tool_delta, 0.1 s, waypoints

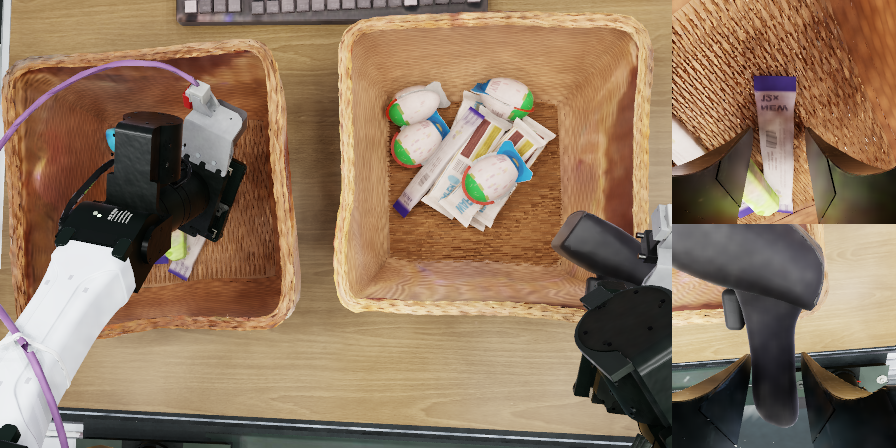R 179 619 -84, 3 92 40, 100 0 -10, 40. L -250 834 61, 16 93 33, 90 0 -43, 42. Camera 855, -11 99 3, 99 11 0

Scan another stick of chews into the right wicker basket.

R500500500499500500460 L498499503498500499497
